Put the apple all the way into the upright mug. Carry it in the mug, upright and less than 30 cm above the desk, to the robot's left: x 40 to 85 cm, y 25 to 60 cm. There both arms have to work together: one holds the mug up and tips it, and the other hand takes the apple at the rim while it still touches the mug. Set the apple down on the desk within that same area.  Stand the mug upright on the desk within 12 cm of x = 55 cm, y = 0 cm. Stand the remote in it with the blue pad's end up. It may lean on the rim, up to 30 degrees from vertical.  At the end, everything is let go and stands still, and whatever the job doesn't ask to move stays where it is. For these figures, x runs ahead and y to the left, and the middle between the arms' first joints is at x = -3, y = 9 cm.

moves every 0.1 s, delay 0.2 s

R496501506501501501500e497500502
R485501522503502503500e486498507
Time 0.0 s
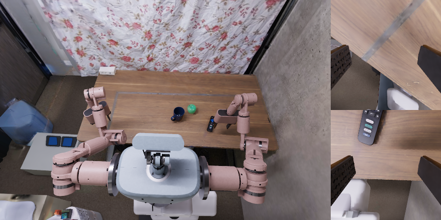C557 R603784398498600502600502498082e622750352 L396784404500600501576499564082e419751360

R473503541505504504500e473496514
R461504557507505505500e461492518
R453505565507505504500e452488521
R447506566507503502500e445484521
R444506562508501500500e443481519
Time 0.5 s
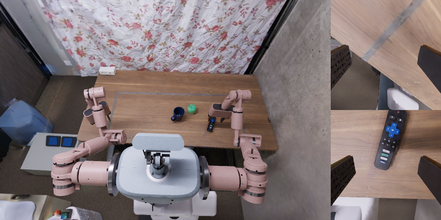C557 R593786416494599509599507491082e611748357 L396784404500600501576500564082e419751360

R442504555508498498500e444479515
R444502546507496496500e447476512
R449499536507495495500e454478508
R458498526506495496500e465482504
R472497515504496498500e479488502
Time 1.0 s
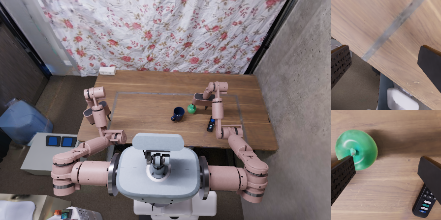C557 R569790445499598521600503493082e586739365 L396784404500600501576500564082e419751360

R487497506e491494501
R495497502
R498498502
R498498502
R497498502
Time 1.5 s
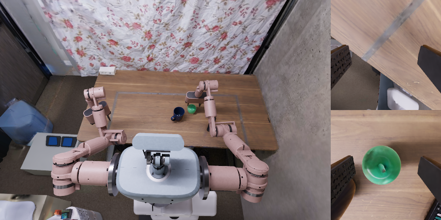C557 R560790450501597526600499497082e577735366 L396784404500600501576500564082e419751360

R497498501
R499499501
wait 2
R497502497
R494505494
R494509494
R496511494
R498512496
R499512499e506503499
R500512500e507502500
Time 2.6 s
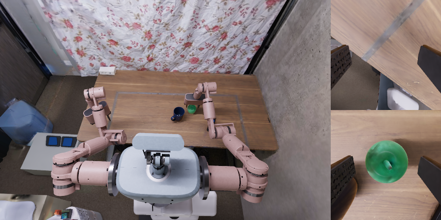C557 R558793448501597526600500497082e577738364 L396784404500600501576500564082e419751360

R501513500
R501508500499500500468
R500503499499500500468
R500500500500500500486
R500500500500500500489
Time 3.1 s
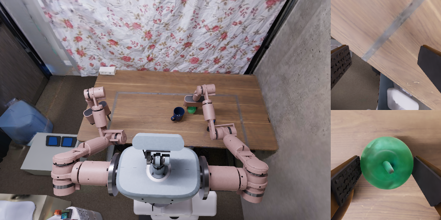C557 R558798448501597525600499497064e578739364 L396784404500600501576500564082e419751360

R500500500500500500489
R500500500500500500489
R500488500
R500476500
R500463501
R500455501
R499452501
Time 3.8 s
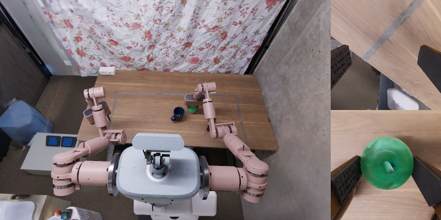C557 R558792447502597525600499497063e578736365 L396784404500600501576500564082e419751360

R499452501
R500460502e505478511
R500468502e506481510
R501483501
R501495500
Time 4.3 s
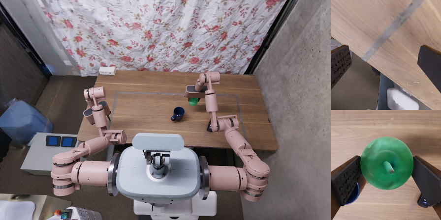C557 R557770448501597525600500497063e578726370 L396784404500600501576500564082e419751360

hold
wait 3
R472502485500493500490e490506495
R422503453500478500490e471517484
R411503441500474500490e466519480
R450502465500485500490e481510488
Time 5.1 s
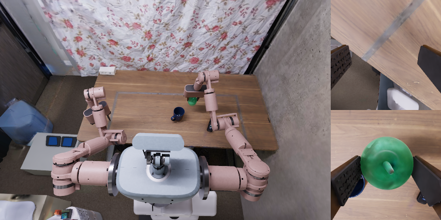C557 R550768444499597525600499505063e577725371 L396784404500600501576500564082e419751360

R488501491500496500490
hold
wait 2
R500505500
R500510500
R500513500
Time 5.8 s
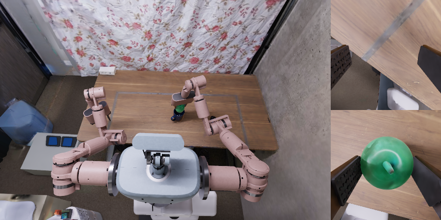C557 R531769432494597525597500524063e569730366 L396784404500600501576500564082e419751360

R500514500
R500514500e511505501
R500513500e512504502
R502513500
R501513500
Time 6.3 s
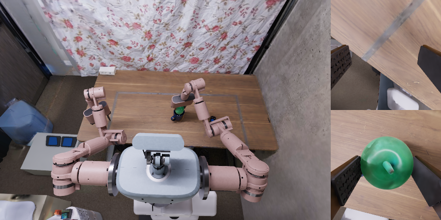C557 R531775432494597525597500524063e571733365 L396784404500600501576500564082e419751360

R500514499
R500514500
R500513500e508504500
R500513500e509503500
R501509500500500500515
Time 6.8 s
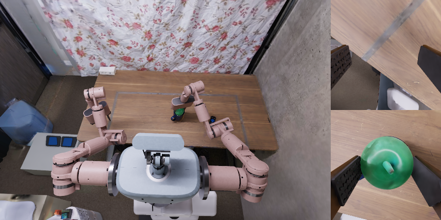C557 R531781432494597525597500524062e573736364 L396784404500600501576500564082e419751360

R501503500500500500515
R501500499500500500507
R500500500
hold
hold
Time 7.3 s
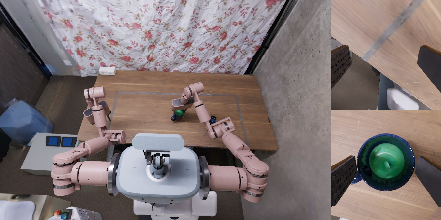C557 R531784432494597525597499524076e575736364 L396784404500600501576500564082e419751360

R493488493
R486476487
R482471485
R483472486
R490484492499519505500e492492501
R496495498497539510500e492500497
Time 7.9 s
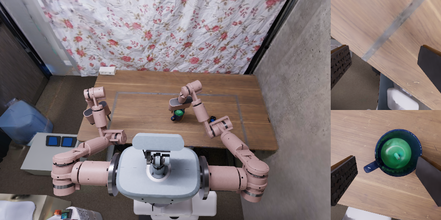C557 R526776427494597524597500523076e572734364 L396784404500600501576499564082e419751360

R500500500497544511500
R499500499497544512500
R498501499497543512500
R498501499497544512500e490503494
R498500499498525507500e497500499
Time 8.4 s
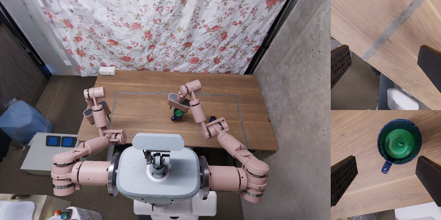C557 R525773426494597525587517454076e566734362 L396784404500600501576499564082e419751360

R500500500499504501500
hold
hold
hold
hold
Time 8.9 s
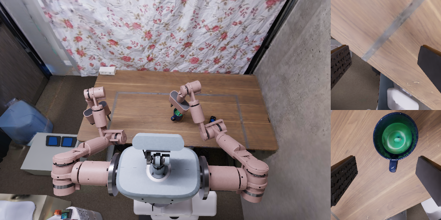C557 R525773426494597525568522430076e563735361 L396784404500600501576499564082e419751360

R497504497501500500493
R494509495503500499493
R494512494503499499489
R493512494502499499491e510508499
R493511494502500499489e512506501
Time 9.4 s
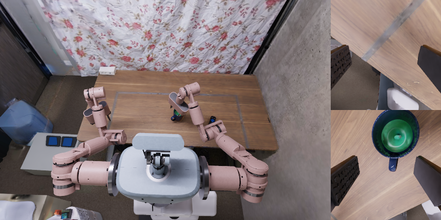C557 R523775425495596527569523431068e563737360 L396784404500600501576499564082e419751360

R495510496503499499491
R495511495503499499488
R494512494503500499491
R494512495503500499488e508507498
R495513496503499499491e511506500
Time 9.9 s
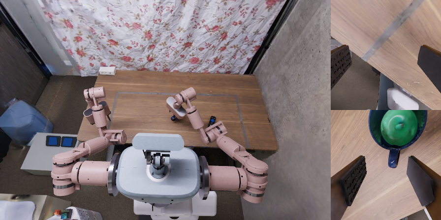C557 R520781422496595531569525432051e566741358 L396784404500600501576499564082e419751360

R499514499503499499500
R500514500502500499500
R501514500502500499500
R502514501502499499500e511506499
R502515500e512504501
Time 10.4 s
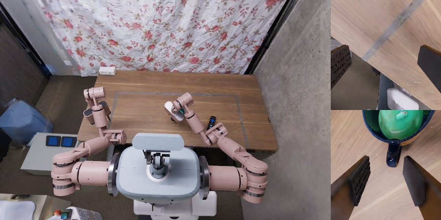C557 R518787421497593536570527434042e569745356 L396784404500600501576499564082e419751360

R502515501
R504512499
R506511496
R508509494503500499500
R509506494505499497500e515508497
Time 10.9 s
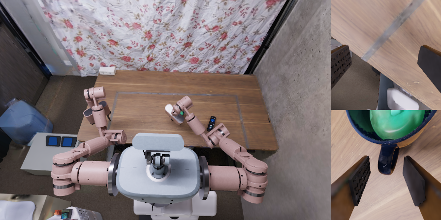C557 R519794421498593537571528435041e573747355 L396784404500600501576499564082e419751360

R508504495510497493500e515508497
R509502497514495491500
R507501498515493490500
R507501498514493488500
R505500498511491487500
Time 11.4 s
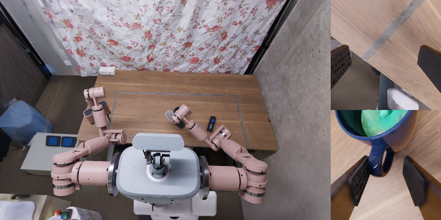C557 R523796419505586552577530444041e578752352 L396784404500600501576499564082e419751360

R504499499508489487500
R505499500508490487500
R506499501509491487500
R505499500511493487500
R506499500514495487500
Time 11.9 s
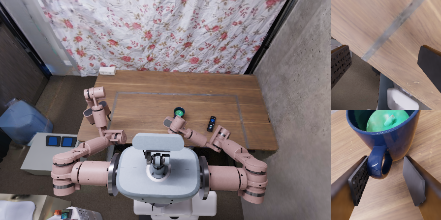C557 R526796418513573567591519462041e581754351 L396784404500600501576499564082e419751360

R505499499515497488500
R505500497516498489500
R504500497516499490500
R505500497516500490500
R503500498515500491500
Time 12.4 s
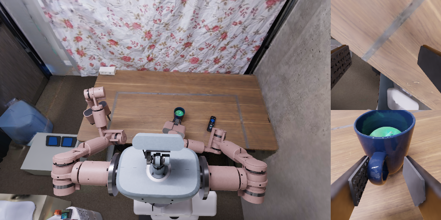C557 R529794419522549584596507471041e580756348 L396784404500600501576499564082e419751360

R501500498514500491500
R494500500508500495483
R487501502503500499483
R490500502500500500468
R497500500500500500473e498503495
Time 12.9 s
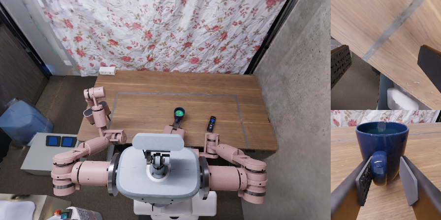C557 R529795418528528592596499471030e575759343 L396784404500600501576499564082e419751360

R500500500500500500485e501504496
R500500499500500500485
R500500500500500500485
R498489501500498500490
R495478502500496500490
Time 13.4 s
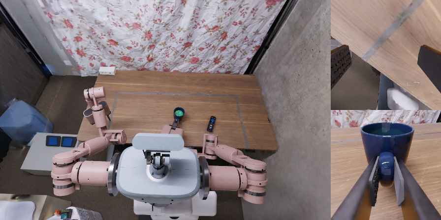C557 R527794419528527592596500471016e573759342 L396784404500600501576499564082e419751360

R490470505500490500490
R485465508501485501490
R486468509501485501490
R488472508501487500490e523492514
R494484505501494500490e513497505
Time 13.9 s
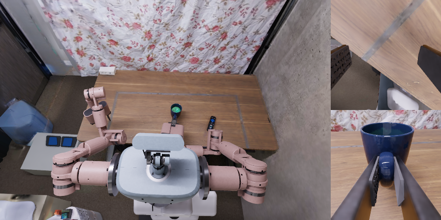C557 R522783420513529595599499487016e580756348 L396784404500600501576499564082e419751360

R500494503
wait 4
R498499501500499500490e501500501
R493499504500498500490e501498502
R487499508501496500490e499497503
R481499513502493499490e499495505
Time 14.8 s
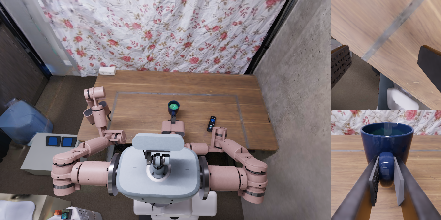C557 R519778422504528596600499496016e585754351 L396784404500600501576499564082e419751360

R474499516503491499490e499493507
R470499518503490499490e497491508
R466499519502489499490e496490509
R462499521502488499490e495489509
R460500521503487499490e495488510
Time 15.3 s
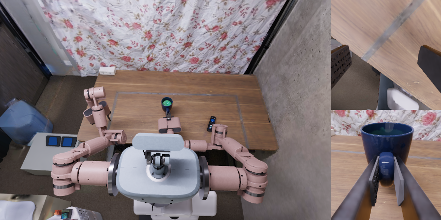C557 R508778430491525596599498510016e585751354 L396784404500600501576499564082e419751360

R459501521502485498490e496486511
R460501520502485498490e497485512
R461501519501485499490e496484511
R462501518501484499490e495483511
R464501516500484499490e495483511
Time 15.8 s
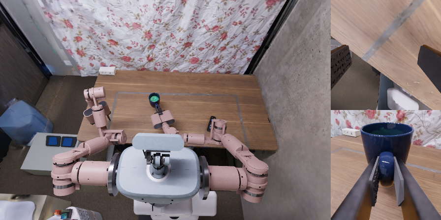C557 R487779441467522592594495535016e583744359 L396784404500600501576499564082e419751360

R467501514500485499490e494483510
R471500513499486499490e494482510
R474499511499486499490e495482510
R477497510499486500490e495482509
R480495508499487500490e496483508
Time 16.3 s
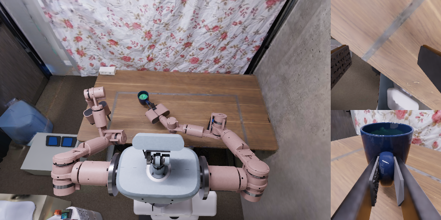C557 R470780448443524579580494559016e580736365 L396784404500600501576499564082e419751360

R484494506498488500490e496483507
R487493505498489500490e497484507
R490492504498489501490e497485506
R492491502498491501490e497487505
R495491502499492500490e497488504
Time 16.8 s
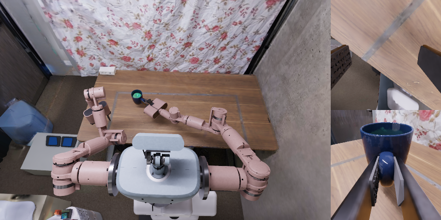C557 R461778452427526563565497576016e578727368 L396784404500600501576499564082e419751360

R496491501499493501490e497490503
R497493500500494500490e498493502
R498495500499497501490e498495502
R498496501e498497501
R499499500e499499500
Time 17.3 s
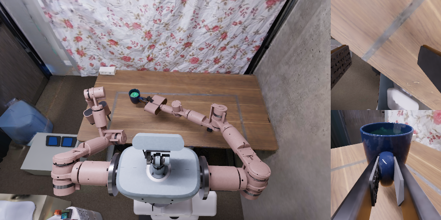C557 R459775452419526553555499584016e577722370 L396784404500600501576499564082e419751360

hold
hold
hold
hold
R500500500518494489490 L500500500500500500463
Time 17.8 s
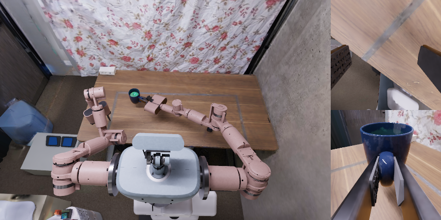C557 R459774452419526553554499584016e577722370 L396784404500600501576499564082e419751360

R500500500536488477490 L500500500500500500463
R500500500542487474490 L500500500500500500483
R500499500543487474490 L500500500500500500495
R500499500542487475490
R500500500542487474490
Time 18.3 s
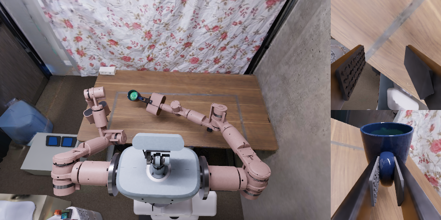C557 R459774452419526553531444577016e577722370 L396784404500600501576499564046e419751360

R500500500542487474490
R500500500542487474490
R499499500524492485490
R500500499506498496490
hold
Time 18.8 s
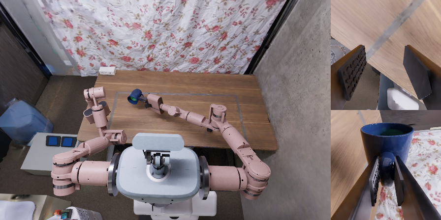C557 R459774453419527553481404519016e577723370 L396784404500600501576499564045e419751360

hold
hold
hold
L504499513503507501500e499500501
L518498544510524504500e497500502
L543497575516544506500e495499503
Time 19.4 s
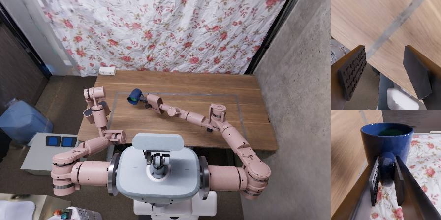C557 R459774452420527553479404516016e577722370 L396783405500600502577499563045e418751360

L572498585519556506500e494499505
L593502572517556505500e494499504
L593506546513547503500e496499504
L565507521507531501500e498500502
L527504506502512500500e499500501
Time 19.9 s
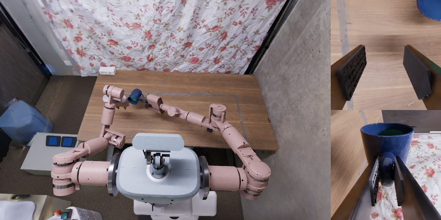C557 R459774452420527553479404516016e577722370 L429783438506595530599498485045e417750362

L505502501
hold
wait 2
R500498500508500498490
R501495500516500495490
R501495499518500494490
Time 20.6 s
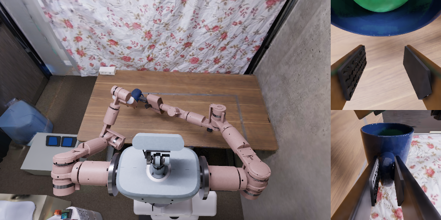C557 R459774453420526554478403514016e577722370 L441784441512594532594500467045e416750362

R500494498519500494490
R499495497519500494490
R499496496518500494490
R499496495518499494490e500513495
R498497495518499494490e500517493
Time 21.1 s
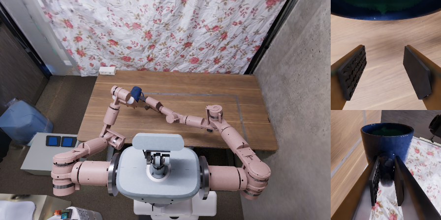C557 R459771452422516561467407482016e576722370 L441784441512594532594500467045e416750362

R499498496517500495490
R499499495517501495490
R499499496511500497490
R499501497
hold
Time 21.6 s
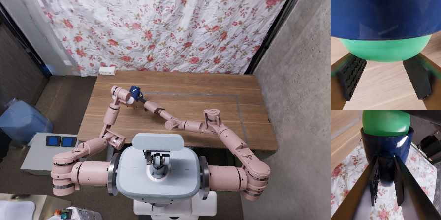C557 R458769449423505563458421455016e575728368 L441784441512594532594499467045e416750362

R501501502493501502490
R501502504487501504490
R501501504488500504490e508501501
R501502504489500503490e507503500
R503502504489500504490
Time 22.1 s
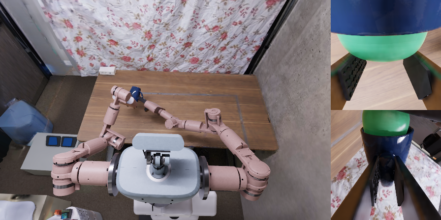C557 R458770450423509563460416463016e576727368 L441784441512594532594500467045e416750362

R502502503490500504490
R501502503492500503490
R501501502492500502490
R501502502492500502490
R501501503493500502490
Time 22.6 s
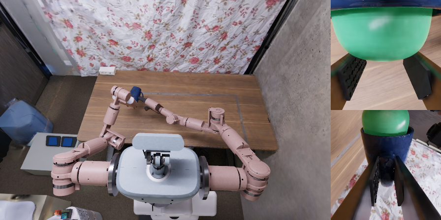C557 R459771451422515561466409478016e578727368 L441784441512594532594499467045e416750362

R501502502493500502490
R501502502493500503490
R501501502495500502490
R501502502495500501490
R501502501493500502490
